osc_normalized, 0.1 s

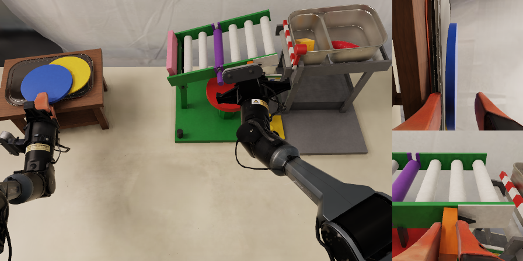R 514 -148 243, 96 -9 -26, -1 -95 31, 15. L 482 359 181, 99 15 -3, 3 0 100, 31. Camera -2 -8 849, 51 -1 -86, -2 -100 0

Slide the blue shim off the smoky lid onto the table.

[0.000, 0.000, 0.000, 0.000, 0.000, 0.000, 1.00, -0.002, 0.001, -0.004, 0.000, 0.000, 0.000, 0.42]
